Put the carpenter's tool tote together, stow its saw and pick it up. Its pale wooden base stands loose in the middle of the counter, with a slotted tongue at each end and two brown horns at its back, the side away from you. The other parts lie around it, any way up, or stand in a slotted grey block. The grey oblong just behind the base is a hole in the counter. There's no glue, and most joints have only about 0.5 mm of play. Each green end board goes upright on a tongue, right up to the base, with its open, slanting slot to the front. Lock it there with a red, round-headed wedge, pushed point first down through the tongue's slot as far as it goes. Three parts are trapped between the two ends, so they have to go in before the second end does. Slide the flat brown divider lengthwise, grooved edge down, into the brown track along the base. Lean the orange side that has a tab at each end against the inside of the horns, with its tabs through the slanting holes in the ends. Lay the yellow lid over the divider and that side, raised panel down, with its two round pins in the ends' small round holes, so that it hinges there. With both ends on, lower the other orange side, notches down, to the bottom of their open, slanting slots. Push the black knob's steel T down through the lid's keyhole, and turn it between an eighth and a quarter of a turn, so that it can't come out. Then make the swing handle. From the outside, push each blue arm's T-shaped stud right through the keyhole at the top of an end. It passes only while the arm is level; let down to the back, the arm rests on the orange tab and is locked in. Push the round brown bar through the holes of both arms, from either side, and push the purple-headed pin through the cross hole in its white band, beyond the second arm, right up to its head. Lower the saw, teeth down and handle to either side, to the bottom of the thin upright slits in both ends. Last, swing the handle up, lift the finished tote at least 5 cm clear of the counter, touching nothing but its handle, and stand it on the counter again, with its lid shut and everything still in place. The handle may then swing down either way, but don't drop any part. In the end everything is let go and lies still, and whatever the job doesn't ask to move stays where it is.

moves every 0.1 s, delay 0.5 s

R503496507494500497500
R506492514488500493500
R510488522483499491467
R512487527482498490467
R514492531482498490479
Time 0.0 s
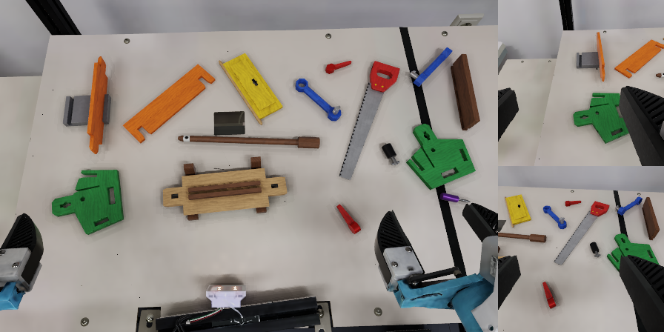C570 R557614273493548588600500507096 L414612272492541591600503507095

R516497532481497490500
R518502535481496491500
R520506537481496492500
R520511537481495493500
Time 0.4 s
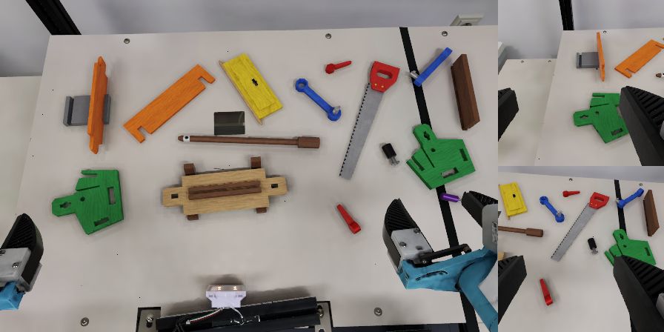C570 R558612278495559580600497508075 L414612272492541591600503507095

R520514536482495495500
R515512526487496496500
R516515524487496497500
R517518525487496497500
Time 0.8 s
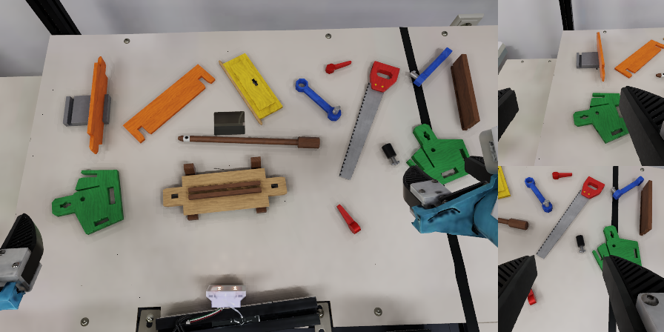C570 R562611289499575566599490513063 L414612272492541591600503507095

R517518524487496497500
R518522523487496498500
R519525523487496498500
R519527522487496499500
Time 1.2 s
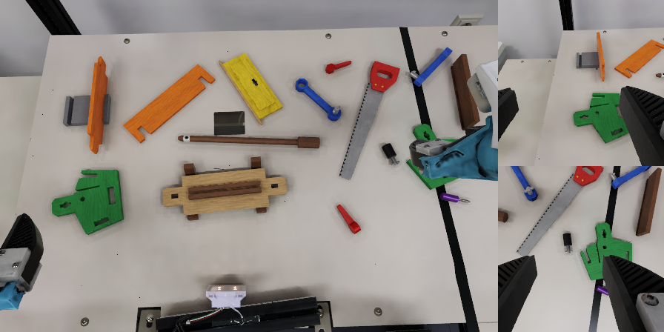C570 R568616300500587550597488519063 L414612272492541591600503507095

R519530520488496499500
R519532518488496499500
R518532516488496500500
R514523511491496500500
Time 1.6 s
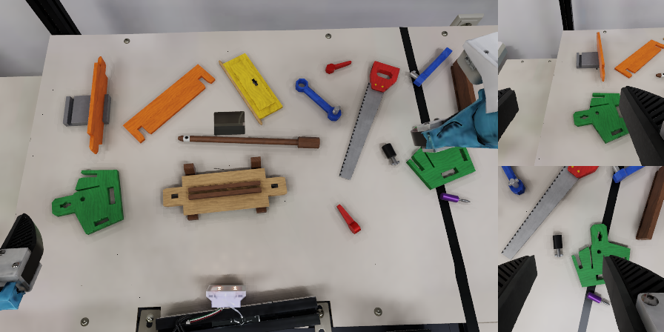C570 R572622309500593537596490524063 L414612272492541591600503507095

R512520507493497500500
R510517505494497500500
R509517504495498500500
R508516503495498500500
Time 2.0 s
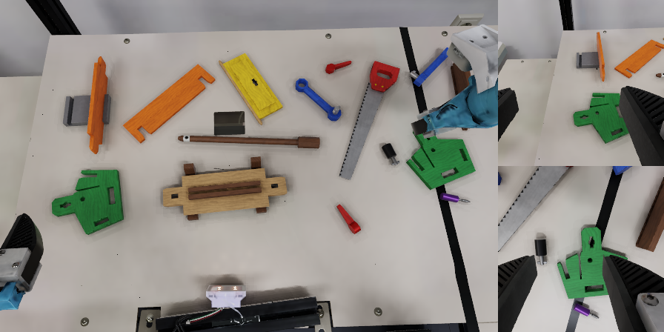C570 R577633316498597525596494529063 L414612272492541591600503507095

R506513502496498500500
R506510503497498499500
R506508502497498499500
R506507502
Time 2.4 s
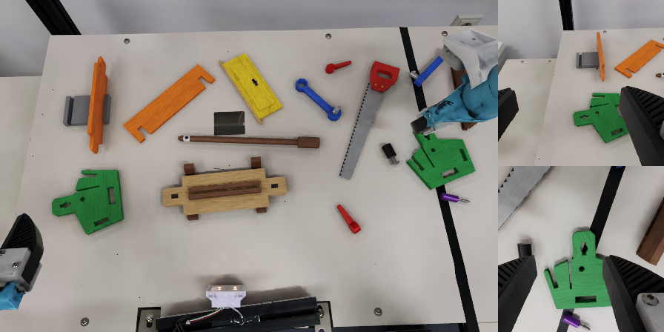C570 R580640319497598517595497532063 L414612272492541591600503507095

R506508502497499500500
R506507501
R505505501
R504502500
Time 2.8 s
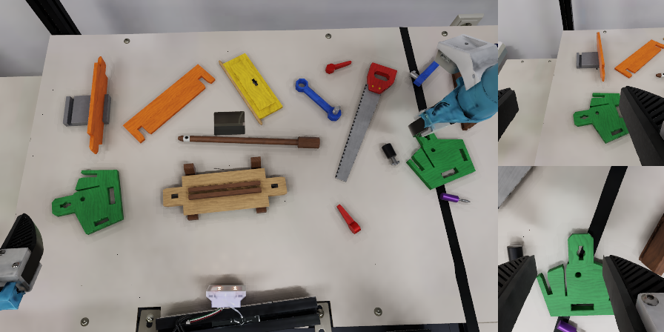C570 R581644320496599514594499533063 L414612272492541591600503507095

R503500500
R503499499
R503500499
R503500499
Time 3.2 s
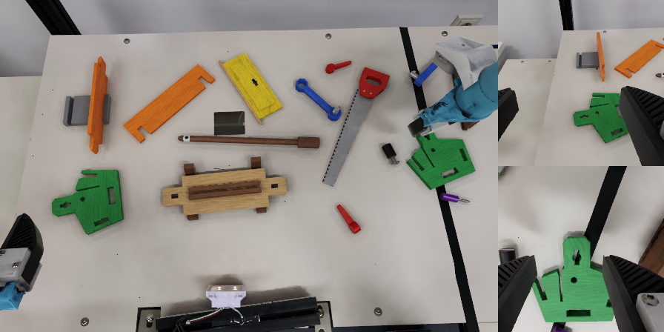C570 R582647321496599512594500533063 L414612272492541591600503507095

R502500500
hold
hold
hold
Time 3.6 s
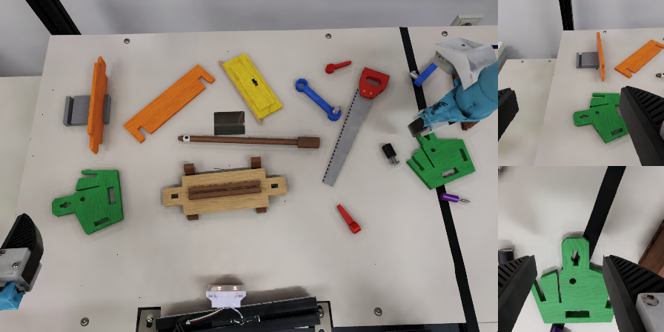C570 R583647321496599512594500534063 L414612272492541591600503507095

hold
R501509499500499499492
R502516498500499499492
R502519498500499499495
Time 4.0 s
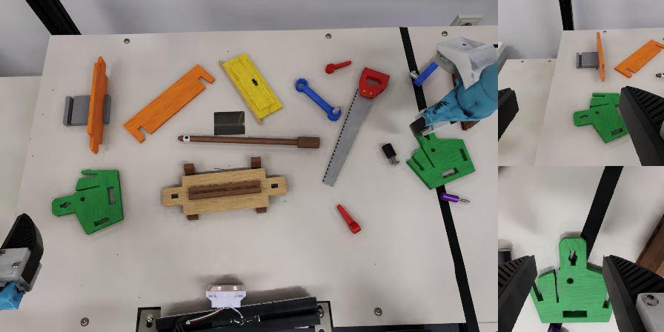C570 R583647321496599512594499534063 L414612272492541591600503507095

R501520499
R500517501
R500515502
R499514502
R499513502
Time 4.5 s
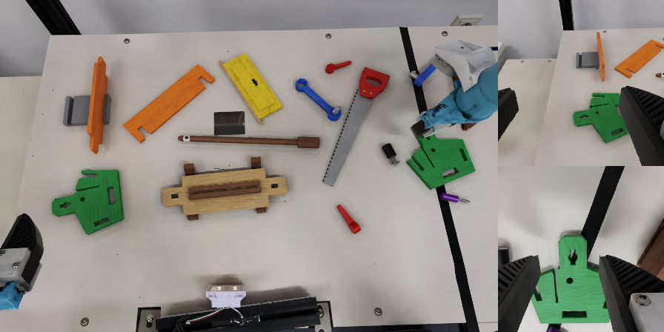C570 R583649321497599510594500535056 L414612272492541591600503507095

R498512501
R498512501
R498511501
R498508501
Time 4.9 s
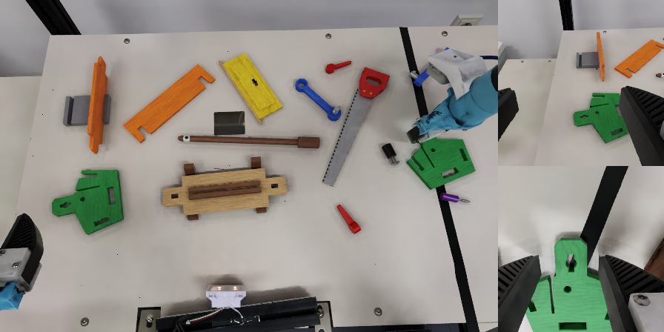C570 R584654321497599510594499535055 L414612272492541591600503507095

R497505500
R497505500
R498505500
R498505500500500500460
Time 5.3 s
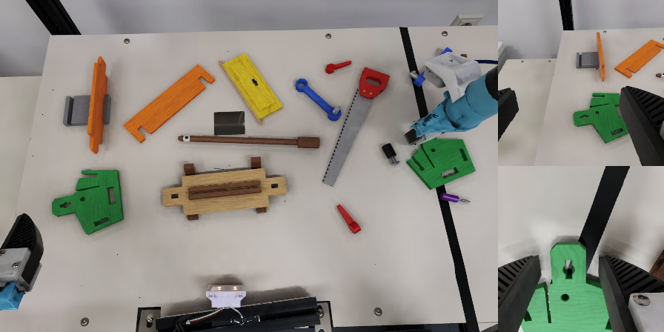C570 R584657321497599510594499535055 L414612272492541591600503507095

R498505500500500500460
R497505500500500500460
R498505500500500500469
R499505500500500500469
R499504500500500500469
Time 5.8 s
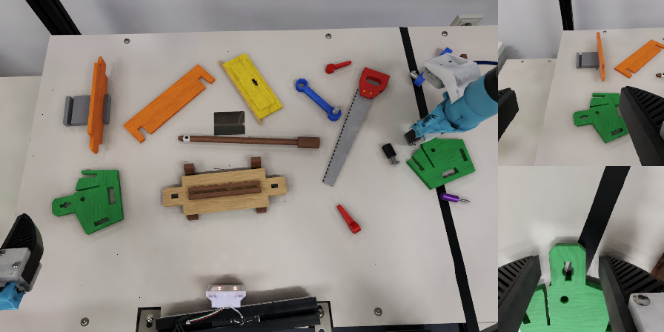C570 R584657321497599510594499535049 L414612272492541591600503507095

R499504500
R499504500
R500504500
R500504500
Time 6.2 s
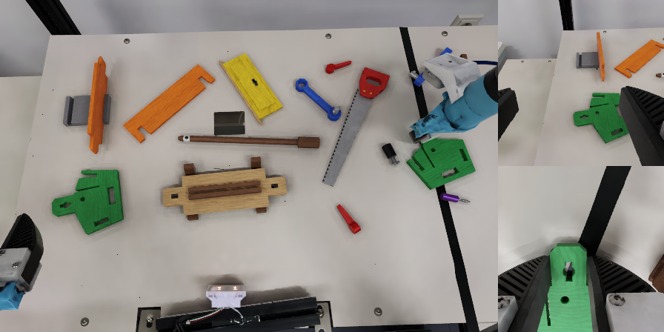C570 R584657321497599510594499535032 L414612272492541591600503507095

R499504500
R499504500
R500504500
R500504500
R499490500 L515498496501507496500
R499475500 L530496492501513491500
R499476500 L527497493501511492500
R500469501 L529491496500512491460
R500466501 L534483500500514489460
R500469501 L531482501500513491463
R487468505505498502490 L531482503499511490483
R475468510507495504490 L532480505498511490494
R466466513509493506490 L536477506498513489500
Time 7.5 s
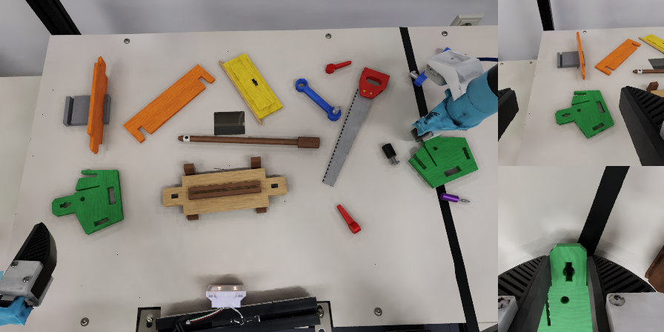C570 R584655321497599510594499535032 L421612270505540591600497496089

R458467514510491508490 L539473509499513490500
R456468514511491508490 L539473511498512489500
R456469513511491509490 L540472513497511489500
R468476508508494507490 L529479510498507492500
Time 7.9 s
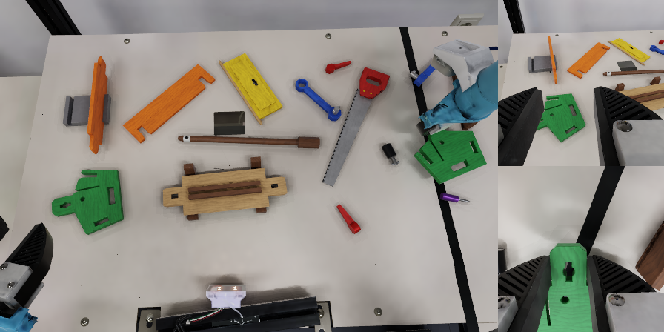C570 R583648322497599511593499536032 L431608270521540589598487482046

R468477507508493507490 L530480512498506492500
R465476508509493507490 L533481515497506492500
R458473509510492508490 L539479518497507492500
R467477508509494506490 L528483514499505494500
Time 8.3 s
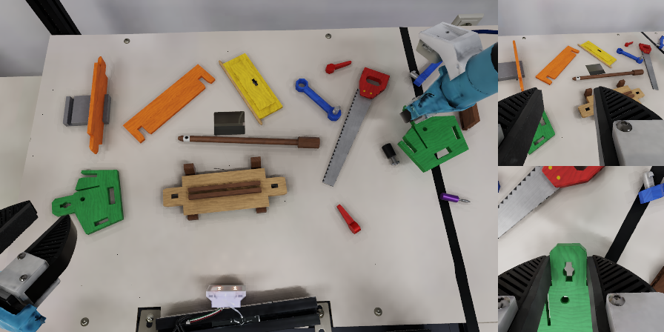C570 R572642325489598519590502544032 L443601272538540583592478469046

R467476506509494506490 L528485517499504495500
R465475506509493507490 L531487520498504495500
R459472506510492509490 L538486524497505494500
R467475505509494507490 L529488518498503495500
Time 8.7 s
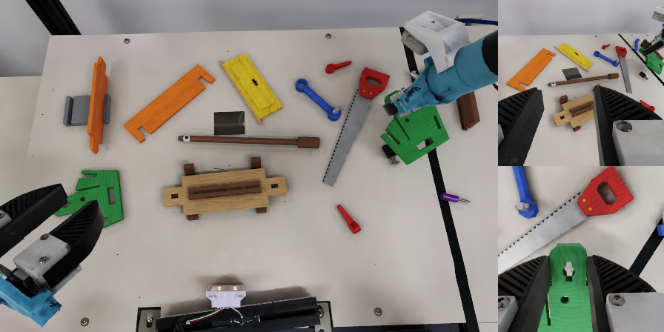C570 R562637328480595524586505551032 L453597276548540578587469462046

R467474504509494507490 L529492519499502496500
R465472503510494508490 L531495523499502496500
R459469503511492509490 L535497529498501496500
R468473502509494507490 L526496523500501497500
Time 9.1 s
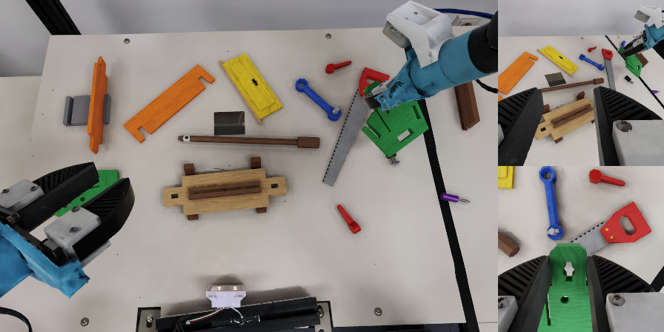C570 R552633330473592529582506557032 L462593281554541574584464459046

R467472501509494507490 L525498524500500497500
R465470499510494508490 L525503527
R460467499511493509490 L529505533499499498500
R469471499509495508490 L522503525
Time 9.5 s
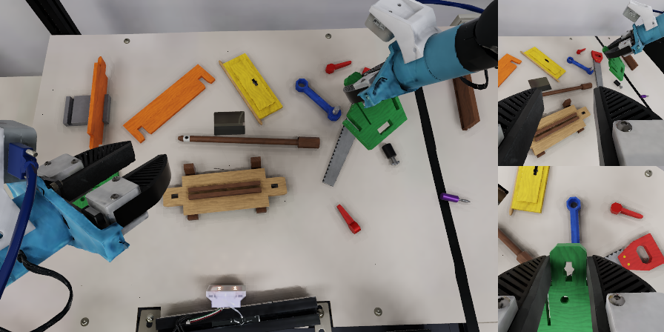C570 R542628331464587533577507563032 L472593287557542571581459458046

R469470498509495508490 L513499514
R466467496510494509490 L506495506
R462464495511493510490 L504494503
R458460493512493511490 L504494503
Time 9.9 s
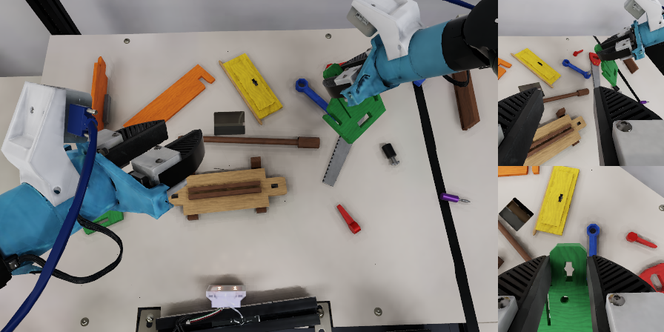C570 R532623331456582537572507569032 L480596296557543569581458459046

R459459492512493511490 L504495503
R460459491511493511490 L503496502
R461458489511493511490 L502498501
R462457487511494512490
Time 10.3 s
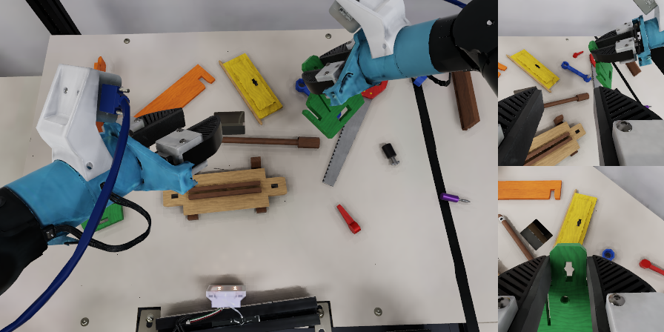C570 R522617331448575540567507574032 L483597300557544569581457460046

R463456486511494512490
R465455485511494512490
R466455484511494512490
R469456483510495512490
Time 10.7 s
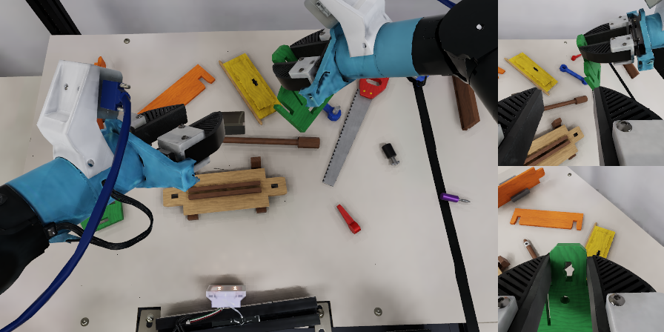C570 R510609329438566542560506580032 L484596300558543570581457460046

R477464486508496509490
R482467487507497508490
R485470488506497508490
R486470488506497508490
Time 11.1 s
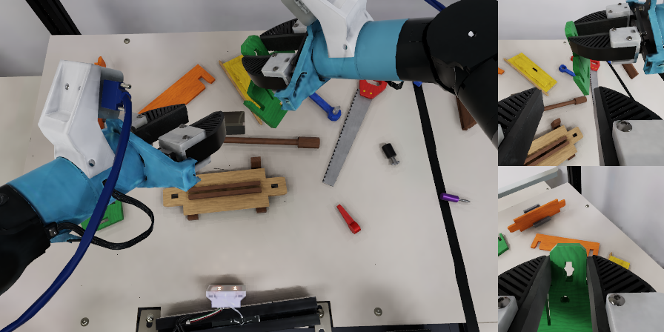C570 R499600325429555544554504584032 L485596300558543570581457460046

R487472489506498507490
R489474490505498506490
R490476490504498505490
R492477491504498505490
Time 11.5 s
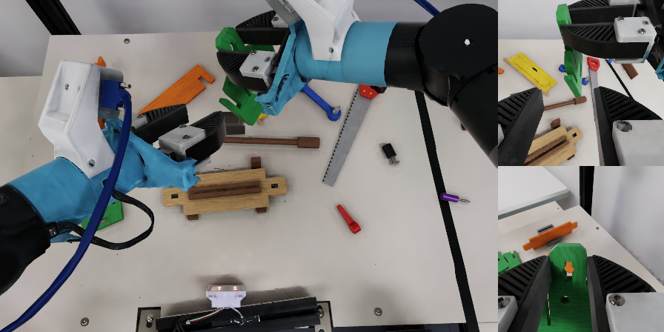C570 R492593322423546544551503586032 L485596300558543569581456460046

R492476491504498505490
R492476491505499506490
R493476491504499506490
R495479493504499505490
